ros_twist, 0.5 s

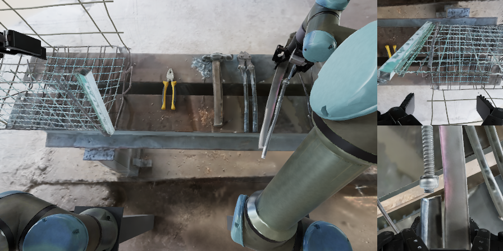R 603 -365 65, 1 2 -100, 42 91 2, 67. L 372 357 413, 45 -1 -89, 2 100 0, 88. Camera 73 -2 763, 38 2 -93, 2 -100 -1

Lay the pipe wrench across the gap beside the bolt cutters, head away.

right_twist: {linear: {x: 0.013, y: 0.032, z: -0.002}, angular: {x: 0.00, y: 0.01, z: 0.37}}
right_gripper: {position: 0.027}
left_twist: {linear: {x: 0.000, y: 0.000, z: 0.000}, angular: {x: 0.00, y: 0.00, z: 0.00}}
left_gripper: {position: 0.088}
